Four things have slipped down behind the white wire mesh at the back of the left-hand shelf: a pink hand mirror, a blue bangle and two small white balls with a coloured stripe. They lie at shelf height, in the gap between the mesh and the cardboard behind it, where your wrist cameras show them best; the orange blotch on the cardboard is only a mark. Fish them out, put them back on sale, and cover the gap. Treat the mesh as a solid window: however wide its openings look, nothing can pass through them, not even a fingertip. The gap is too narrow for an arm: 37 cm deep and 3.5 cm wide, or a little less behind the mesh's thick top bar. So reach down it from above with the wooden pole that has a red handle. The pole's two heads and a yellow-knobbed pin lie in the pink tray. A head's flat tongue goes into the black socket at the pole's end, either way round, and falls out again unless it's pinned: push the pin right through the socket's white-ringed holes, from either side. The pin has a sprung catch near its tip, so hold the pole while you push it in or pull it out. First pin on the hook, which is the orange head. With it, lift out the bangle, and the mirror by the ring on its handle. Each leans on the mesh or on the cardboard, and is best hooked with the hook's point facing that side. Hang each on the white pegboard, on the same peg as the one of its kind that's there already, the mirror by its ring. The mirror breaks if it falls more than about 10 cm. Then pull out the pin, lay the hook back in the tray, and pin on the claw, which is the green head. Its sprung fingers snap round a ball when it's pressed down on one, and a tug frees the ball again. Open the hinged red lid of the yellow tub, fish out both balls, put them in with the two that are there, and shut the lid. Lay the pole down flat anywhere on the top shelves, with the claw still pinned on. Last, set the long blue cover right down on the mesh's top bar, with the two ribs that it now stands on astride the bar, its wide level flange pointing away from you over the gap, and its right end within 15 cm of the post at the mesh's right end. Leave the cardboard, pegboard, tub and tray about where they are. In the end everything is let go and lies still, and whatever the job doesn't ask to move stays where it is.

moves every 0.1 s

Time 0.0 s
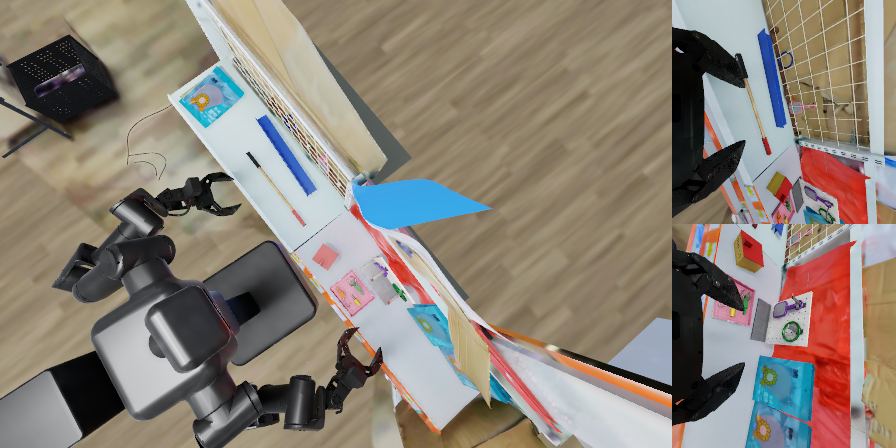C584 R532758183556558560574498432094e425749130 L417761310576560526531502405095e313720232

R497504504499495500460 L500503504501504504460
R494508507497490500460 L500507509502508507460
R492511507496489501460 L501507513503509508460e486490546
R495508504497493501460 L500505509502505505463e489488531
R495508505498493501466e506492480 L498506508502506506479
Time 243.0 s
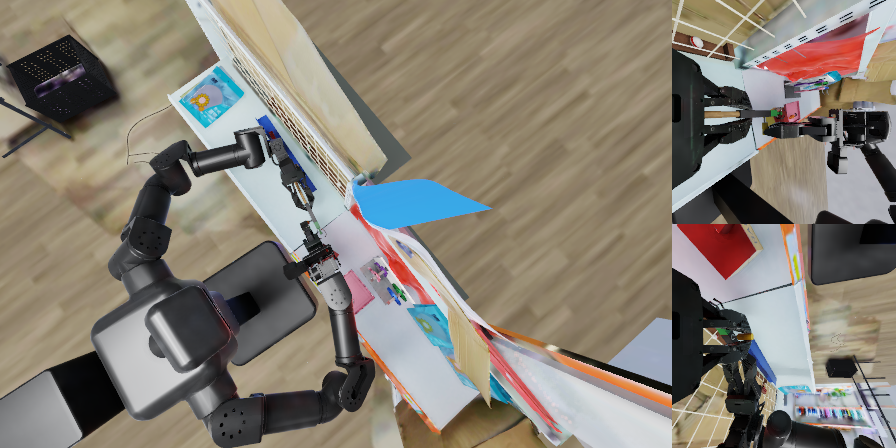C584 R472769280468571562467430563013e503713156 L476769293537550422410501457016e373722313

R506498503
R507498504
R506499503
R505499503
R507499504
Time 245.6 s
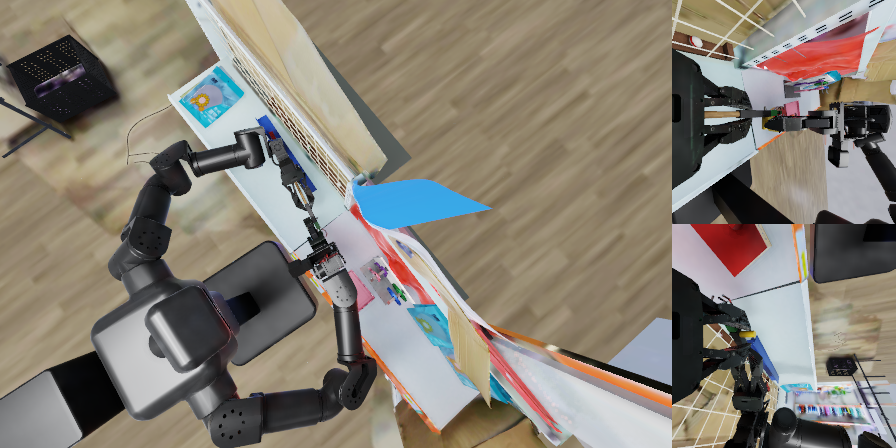C584 R475768282468570563467429562027e503712157 L476769293537550422409501458016e373722313

R501502498
R501502498
R500502498
R500502498
R499499494
R498496489
R497494487
R496495490
R499495490
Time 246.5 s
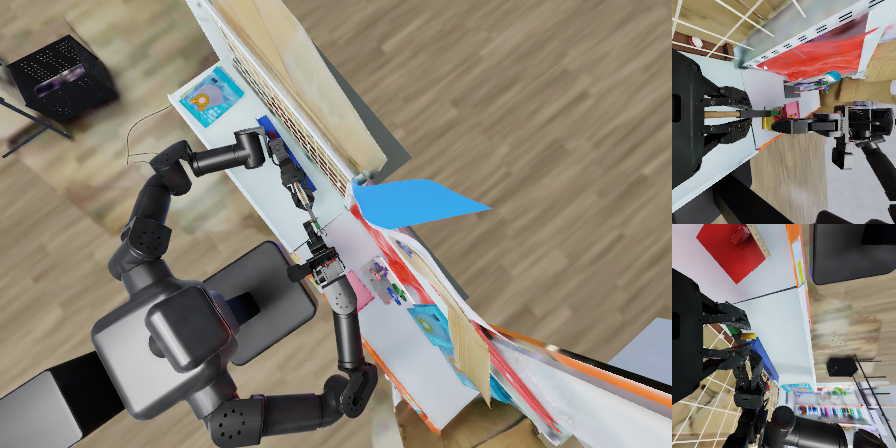C584 R475766278468571563467429563027e504711153 L476769293537550422409501458016e373722313

R501495488
R502494486
R502494486
R502494486
R502494486
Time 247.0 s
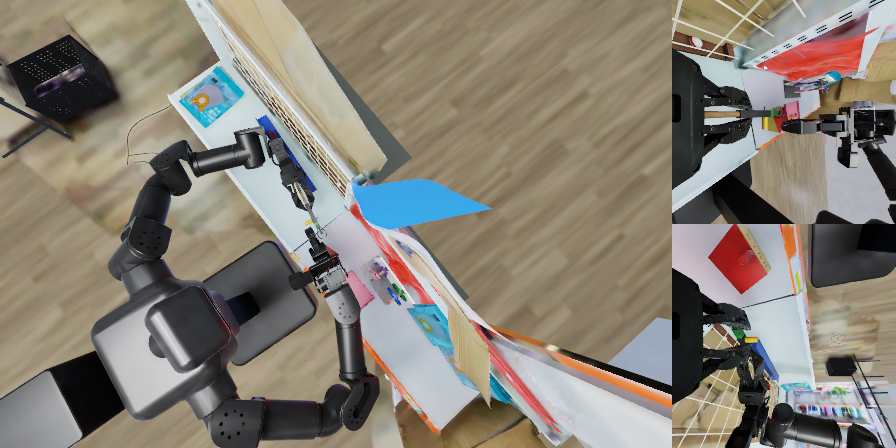C584 R477763272468571563467429563027e504709147 L476769293537550422409501458016e373722313

R502495488
R500498492500501501500 L497504498
R498500495500502503500 L493508495
R497501496501503504500 L491511493
R498502496501504504500 L491511492
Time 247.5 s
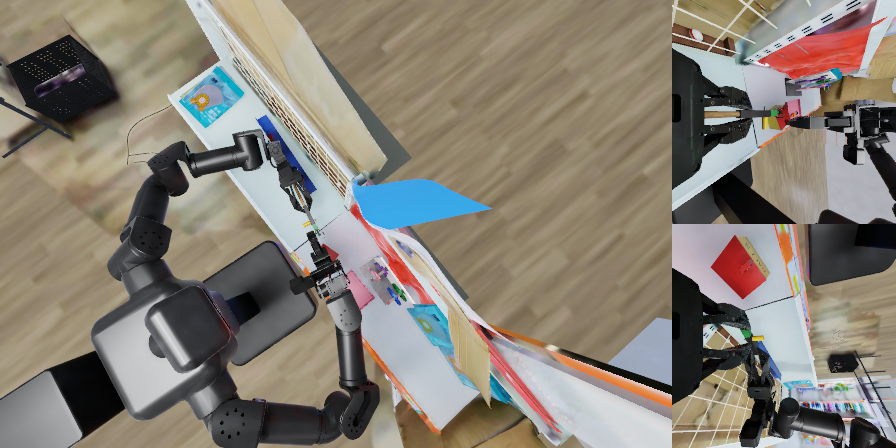C584 R478762269469569565472428563027e504709142 L473772291537550422409501458016e370722313

R497502495501504504500 L491510493500499501490
R496502496501503505500 L491510493
R496502496501503505500 L491511493
R497502497500502503500 L494507495
R496502496500502503500 L494507495
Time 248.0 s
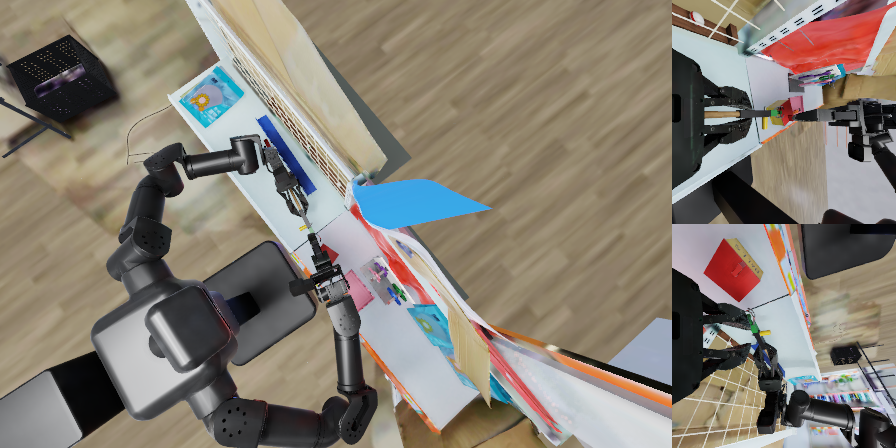C584 R478762268469566568481425563027e502710139 L470776288537550422410500457016e366722312

R497501497501503503500 L493508494500499499490
R497502496501503504500 L491511493
R497501496501503504500 L490511493
R497501496501504504500 L491510493
R496502495501504504500e494507490 L491510493500499501490
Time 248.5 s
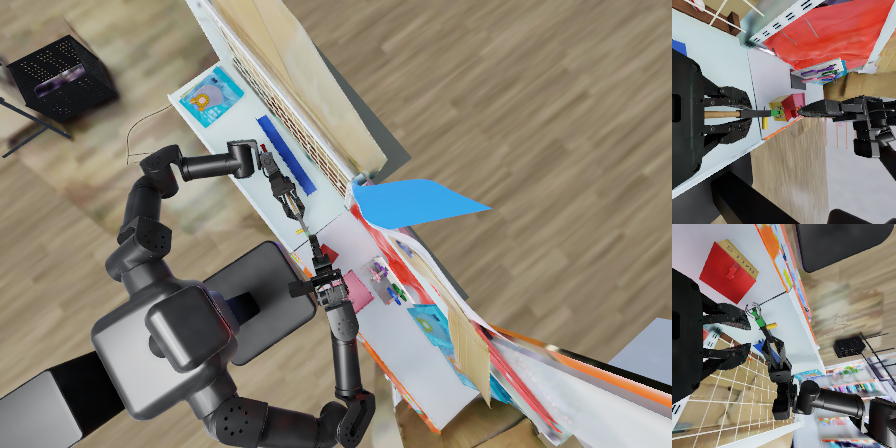C584 R479763266470563572489423563027e501711135 L465781285539550422410501456016e363722311

R496502495501503505500 L491511492
R496502497501502503500 L494507495
R497502497501503503500 L494508496
R497501496501504505500 L494510496
R497503494501505506500 L493514494e494507493
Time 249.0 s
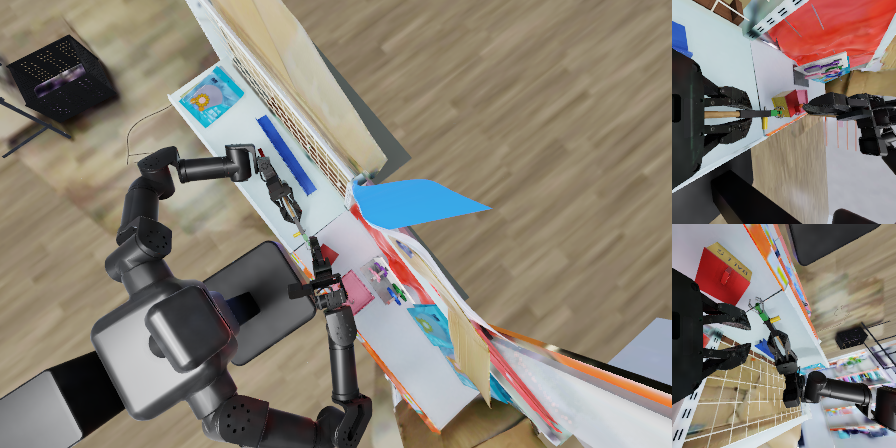C584 R479763265472559576499421561027e499713131 L462785283539550423410501456016e360723311

R497502494502505505500 L493514494500499500490e494507493
R496503494501505505500 L494512494
R496502496500503504500 L496508497
R496502495501504506500 L498509499
R498502494503507508500 L500513500
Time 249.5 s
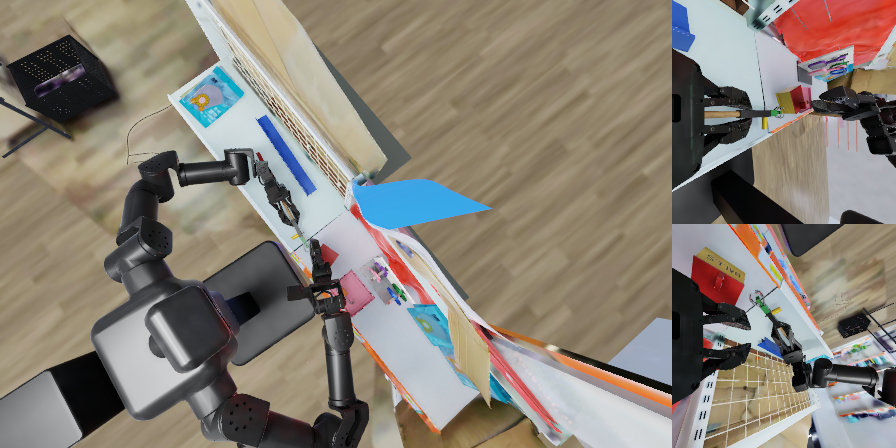C584 R479764263474554580511419558027e496714126 L460791281539550423411501455016e359725308

R497505491502509509500 L500516499
R495504493501505506500 L500510499
R495503493502507507500 L500507500
R498503491504511511500 L501508500
R495506487503513513500 L501506500
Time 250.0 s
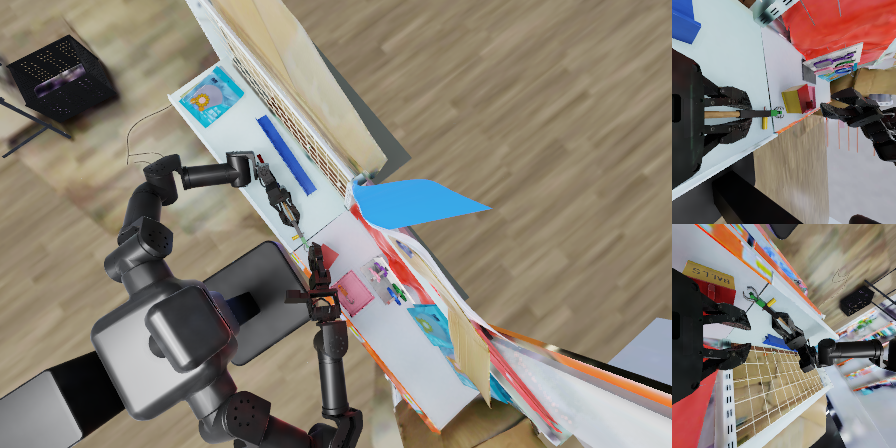C584 R479764260480546586530419550027e493714120 L459796281539550423411501455016e360728307

R496507487503513513500
R494506487504513514500
R496507487503513514500
R495507487503513513500
R496506488504513513500
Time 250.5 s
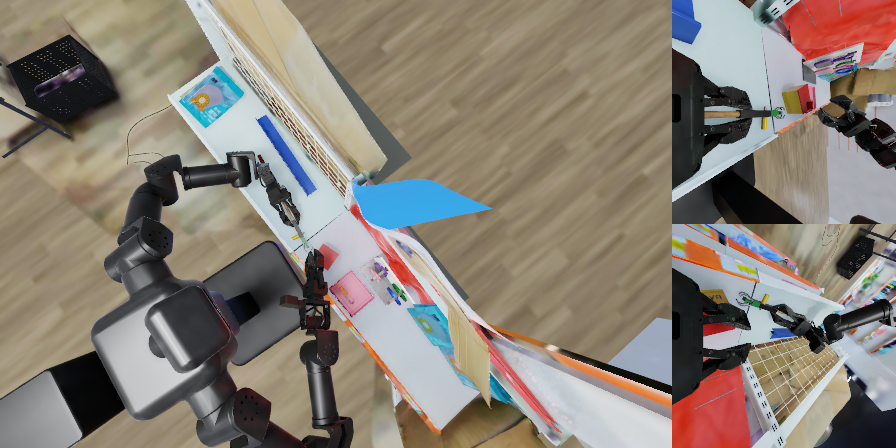C584 R480766255494537593558426533027e487715112 L460796281539550423411501455016e361728307

R495507487504513514500
R497506488503513513500e484507488
R496506488503513513500e484507489
R495505488504514514500
R494507488504513514500
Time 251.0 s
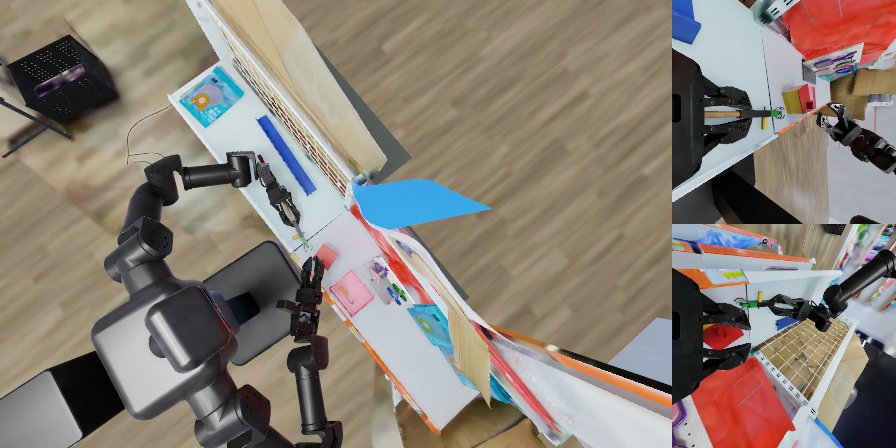C584 R481769248513529595581441507027e479718107 L460796281539550423411501455016e361728307

R495506489504513514500
R495505490504513514500
R495504490504513514500
R495504490505513514500
R496504490505513513500
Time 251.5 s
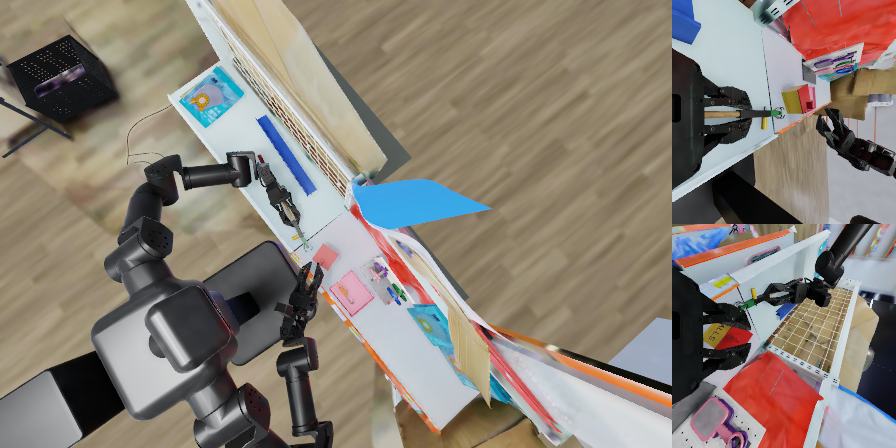C584 R481771242531526592590462481027e474720105 L460796281539550423411501455016e361728307

R496505490504514513500
R496505490504513513500
R494502495503507509500
R497503495502507508500
R499502494503510509500
